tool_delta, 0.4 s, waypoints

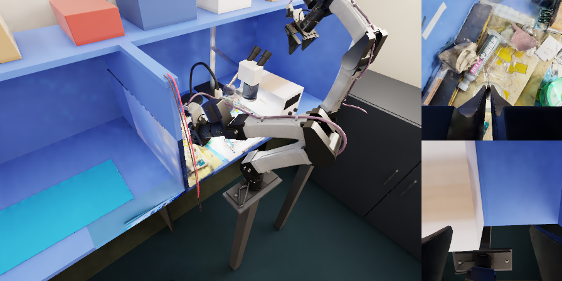R 395 406 1018, -30 86 40, 81 1 59, 87. L -78 612 630, -77 50 41, 46 -2 89, 5. Camera 713, 0 70 72, 100 0 0

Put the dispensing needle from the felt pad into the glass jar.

R500500500500500500500 L481499509501490501495
